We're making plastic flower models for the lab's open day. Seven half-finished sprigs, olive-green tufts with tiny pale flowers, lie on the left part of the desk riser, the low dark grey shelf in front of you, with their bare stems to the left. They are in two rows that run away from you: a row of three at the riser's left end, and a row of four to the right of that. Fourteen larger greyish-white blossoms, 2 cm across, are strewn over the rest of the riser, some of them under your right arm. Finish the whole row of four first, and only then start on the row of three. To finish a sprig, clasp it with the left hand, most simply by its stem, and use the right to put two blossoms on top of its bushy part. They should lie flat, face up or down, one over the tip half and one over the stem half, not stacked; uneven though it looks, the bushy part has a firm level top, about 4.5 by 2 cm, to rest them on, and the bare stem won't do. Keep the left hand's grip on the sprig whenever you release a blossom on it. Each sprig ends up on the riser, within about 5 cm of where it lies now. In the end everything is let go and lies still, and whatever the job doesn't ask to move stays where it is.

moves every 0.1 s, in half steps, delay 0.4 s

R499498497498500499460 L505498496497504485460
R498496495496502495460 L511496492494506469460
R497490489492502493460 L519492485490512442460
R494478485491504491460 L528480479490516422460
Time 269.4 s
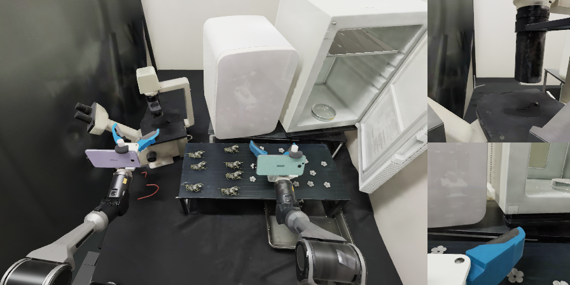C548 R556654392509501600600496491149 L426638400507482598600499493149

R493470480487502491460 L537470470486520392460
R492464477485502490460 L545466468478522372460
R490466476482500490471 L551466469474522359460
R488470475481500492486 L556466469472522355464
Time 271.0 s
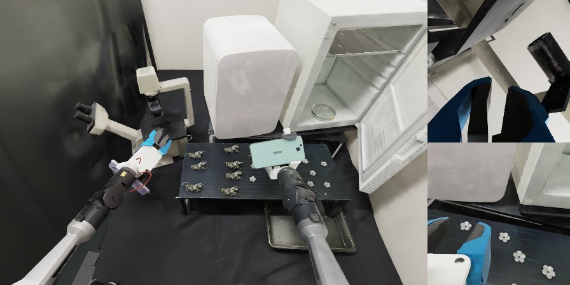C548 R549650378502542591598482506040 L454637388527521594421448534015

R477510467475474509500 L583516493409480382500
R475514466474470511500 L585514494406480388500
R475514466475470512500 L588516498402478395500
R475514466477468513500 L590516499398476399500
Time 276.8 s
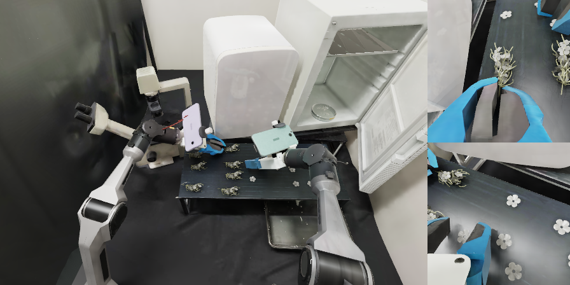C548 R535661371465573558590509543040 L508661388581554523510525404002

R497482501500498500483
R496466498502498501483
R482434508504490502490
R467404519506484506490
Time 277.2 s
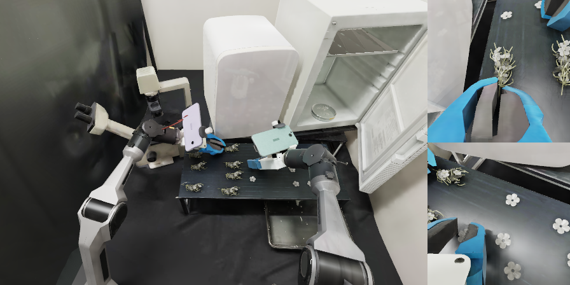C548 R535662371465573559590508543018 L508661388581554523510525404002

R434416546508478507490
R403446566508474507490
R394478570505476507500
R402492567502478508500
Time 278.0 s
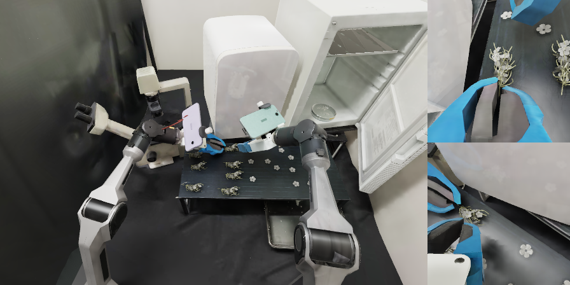C548 R520651384454571554580507559000 L508661388581554523510525404002

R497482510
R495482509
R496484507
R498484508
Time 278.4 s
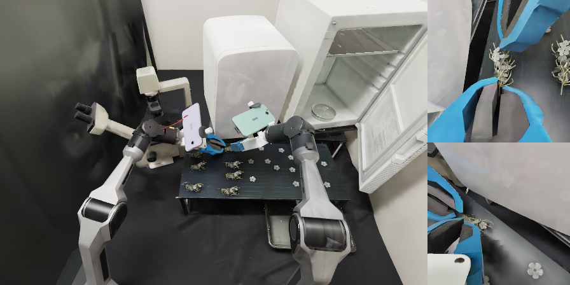C548 R517654385454572552579508561000 L508661388581554523510525404002

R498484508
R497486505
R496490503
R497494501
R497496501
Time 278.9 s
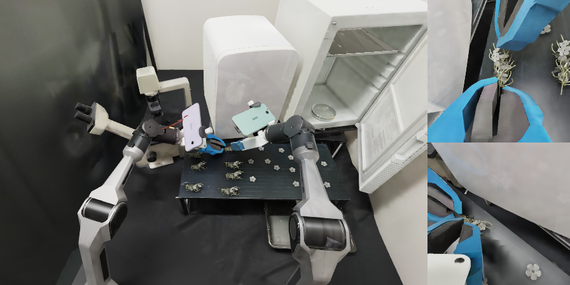C548 R517653385454572552579507561000 L508661388581554523510525404002

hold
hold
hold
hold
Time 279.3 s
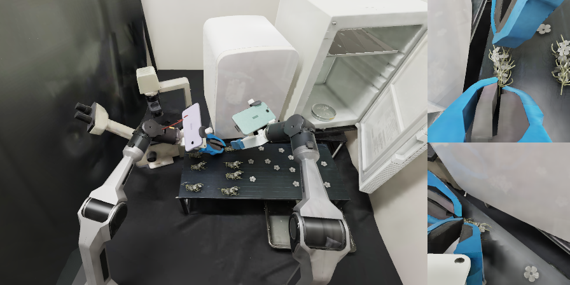C548 R517652386453571553579506561000 L508661388581554523510525404002

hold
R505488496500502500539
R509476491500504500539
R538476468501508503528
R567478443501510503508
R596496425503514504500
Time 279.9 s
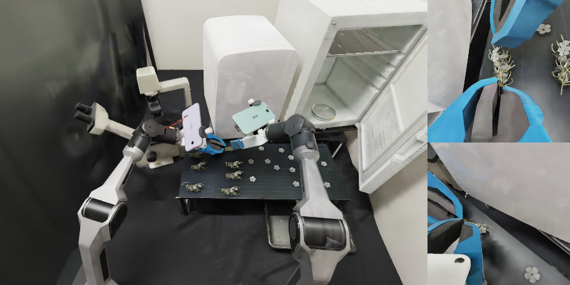C548 R517652386453571553579507561011 L508661388581554523510525404002

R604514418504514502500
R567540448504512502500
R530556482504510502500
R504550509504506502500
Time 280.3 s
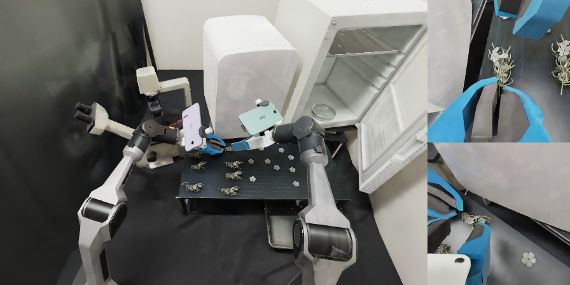C548 R525649380455569556582508556038 L508661388581554523510525404002

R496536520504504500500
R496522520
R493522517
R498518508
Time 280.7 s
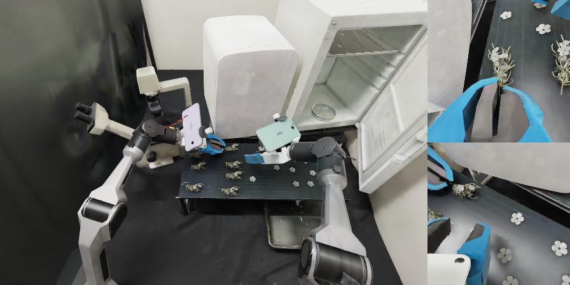C548 R533657373457568558585510552038 L508661388581554523510525404002

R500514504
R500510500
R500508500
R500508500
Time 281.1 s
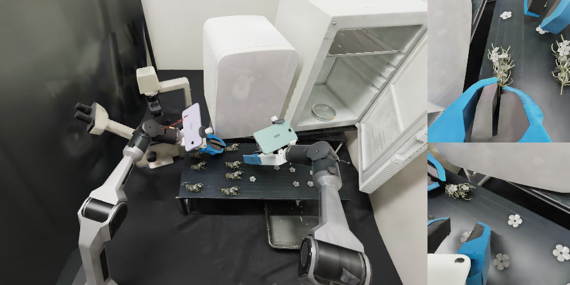C548 R532659376457567560585508552038 L508661388581554523510525404002

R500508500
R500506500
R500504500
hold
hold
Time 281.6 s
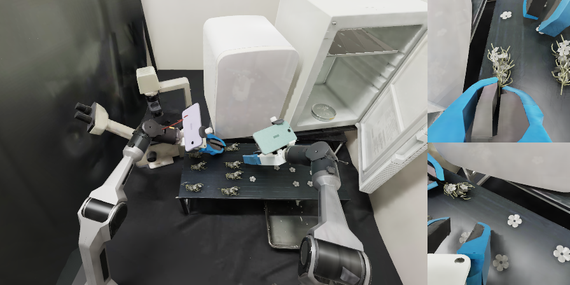C548 R532660376457567560585508551038 L508661388581554523510525404002

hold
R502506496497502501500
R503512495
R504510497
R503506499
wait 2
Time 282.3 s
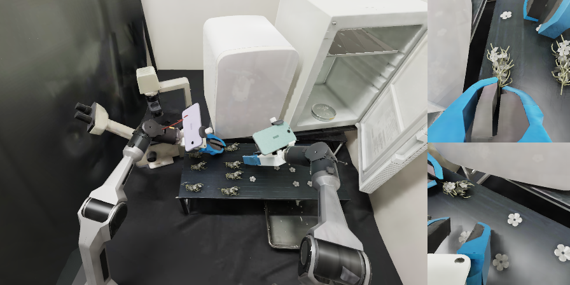C548 R532661376457568560586509551038 L508661388581554523510525404002

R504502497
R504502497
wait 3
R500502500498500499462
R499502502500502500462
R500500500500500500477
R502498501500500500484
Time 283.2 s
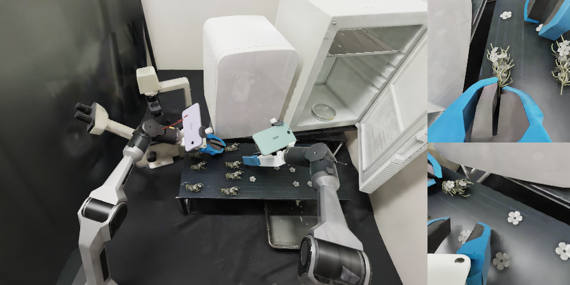C548 R532661376457568560586509551038 L508661388581554523510525404002

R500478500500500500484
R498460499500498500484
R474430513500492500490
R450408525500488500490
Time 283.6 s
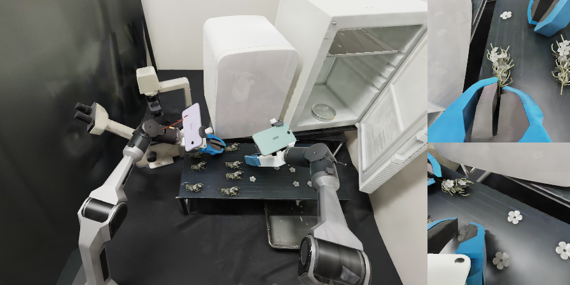C548 R532661376457568560586509551017 L508661388581554523510525404002

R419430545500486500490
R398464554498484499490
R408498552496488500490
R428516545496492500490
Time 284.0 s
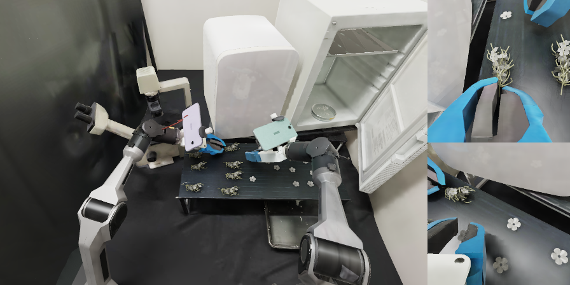C548 R530653379456568559585508553017 L508661388581554523510525404002

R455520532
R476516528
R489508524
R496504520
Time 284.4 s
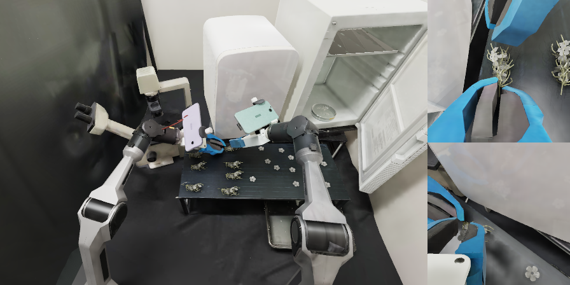C548 R514651387451569554580509560017 L508661388581554523510525404002

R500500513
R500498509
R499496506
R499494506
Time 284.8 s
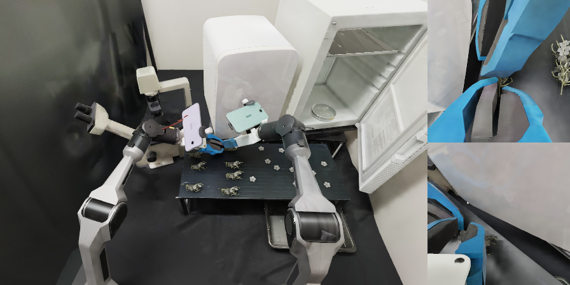C548 R511654390452569554580510560017 L508661388581554523510525404002

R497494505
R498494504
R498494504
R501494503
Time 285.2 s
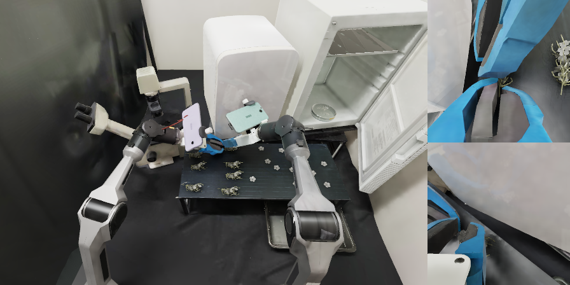C548 R511655391452569554580510559017 L508661388581554523510525404002

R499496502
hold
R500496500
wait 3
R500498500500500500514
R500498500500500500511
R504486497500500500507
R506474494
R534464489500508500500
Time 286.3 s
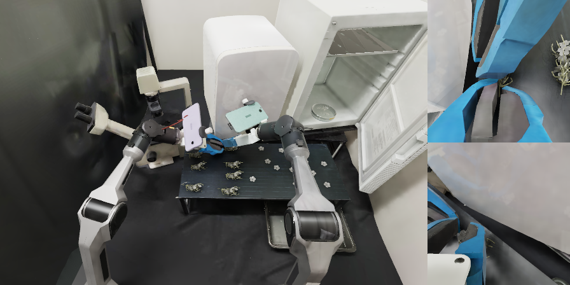C548 R511655391452569554580509559019 L508661388581554523510525404001

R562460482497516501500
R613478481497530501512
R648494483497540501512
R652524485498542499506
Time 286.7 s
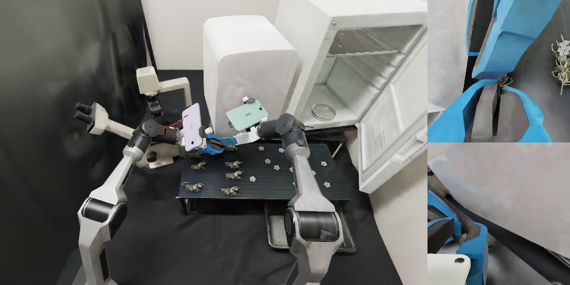C548 R511651392452568555580508559027 L508661388581554523510525404001

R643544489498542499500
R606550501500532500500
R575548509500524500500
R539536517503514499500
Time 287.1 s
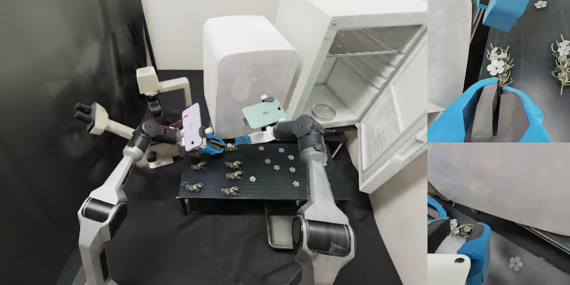C548 R531649389462568563590510543038 L508661388581554523510525404001

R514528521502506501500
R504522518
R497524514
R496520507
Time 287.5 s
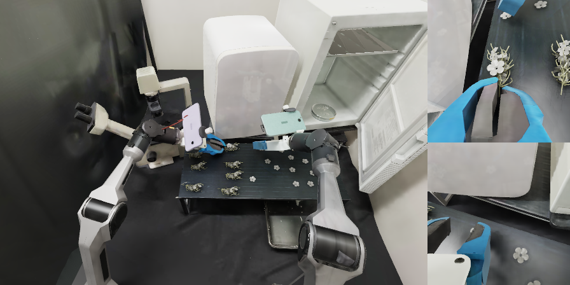C548 R545657389473569567595509529038 L508661388581554523510525404001

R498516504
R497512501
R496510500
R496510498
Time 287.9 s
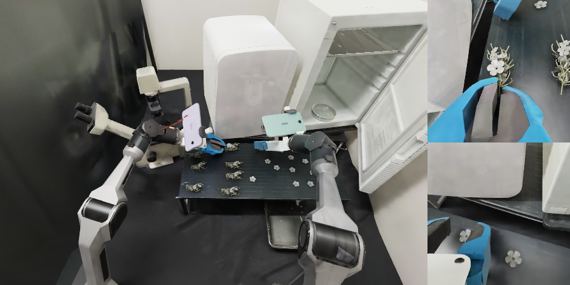C548 R546659392474568569596509528038 L508661388581554523510525404001

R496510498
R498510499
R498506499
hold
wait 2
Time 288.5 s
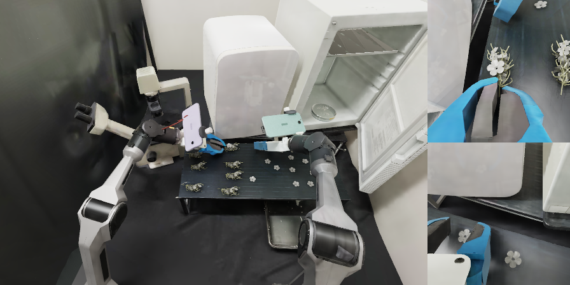C548 R546660392474568568596509528038 L508661388581554523510525404001

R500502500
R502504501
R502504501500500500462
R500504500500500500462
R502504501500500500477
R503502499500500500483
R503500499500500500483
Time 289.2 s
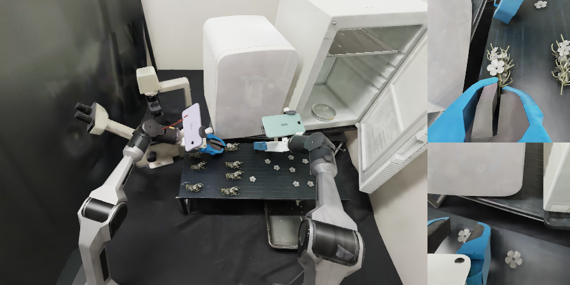C548 R546661392473568568596510528023 L508661388581554523510525404001

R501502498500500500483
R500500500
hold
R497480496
